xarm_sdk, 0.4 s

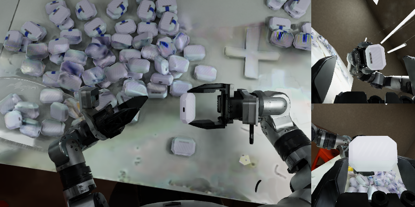R 231 -70 188, -1 99 15, 90 -6 43, 58. L 253 36 161, 29 -86 43, -54 23 81, 81. Camera 83 15 732, 28 -2 -96, -8 -100 0
right.set_servo_cartesian([231.4, -69.8, 188.4, 70.5, -62.7, -161.9])
right.set_gripper_position(604)
left.set_servo_cartesian([253.0, 36.3, 160.9, 61.9, -23.6, 30.5])
left.set_gripper_position(850)

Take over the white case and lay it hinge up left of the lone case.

right.set_servo_cartesian([231.5, -69.9, 188.3, 70.6, -62.6, -162.0])
right.set_gripper_position(181)
left.set_servo_cartesian([233.9, -27.3, 175.4, 58.1, -15.8, 13.4])
